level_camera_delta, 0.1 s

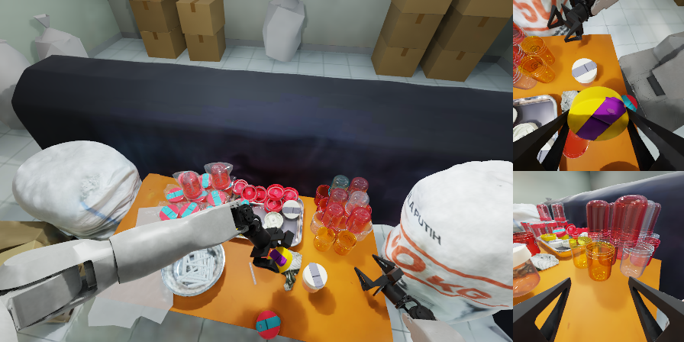R 405 876 306, -50 10 86, 87 -1 50, 89. L 70 745 277, 58 75 -31, -35 -11 -93, 80. Base. Camera 965, 0 75 66, 100 0 0

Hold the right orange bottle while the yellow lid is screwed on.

R498500501500500500501 L499499499503501500459 B500500500
